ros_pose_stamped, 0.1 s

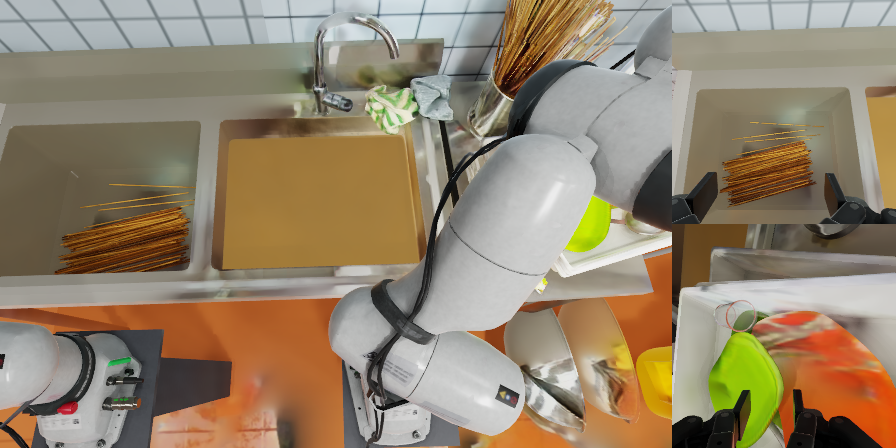R 332 -746 228, -16 55 -82, 26 -78 -57, 40. L 345 362 389, 45 0 -89, -1 -100 -1, 90. Camera -11 -193 882, 35 -1 -94, -2 -100 0
right_pose: {position: {x: 0.3325, y: -0.7464, z: 0.2277}, orientation: {x: -0.942, y: -0.149, z: 0.040, w: 0.298}}
right_gripper: {position: 0.0398}
left_pose: {position: {x: 0.3448, y: 0.3625, z: 0.3888}, orientation: {x: -0.973, y: 0.007, z: -0.231, w: 0.004}}
left_gripper: {position: 0.0896}

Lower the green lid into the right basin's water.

right_pose: {position: {x: 0.3305, y: -0.7463, z: 0.2274}, orientation: {x: -0.942, y: -0.149, z: 0.049, w: 0.295}}
right_gripper: {position: 0.0402}
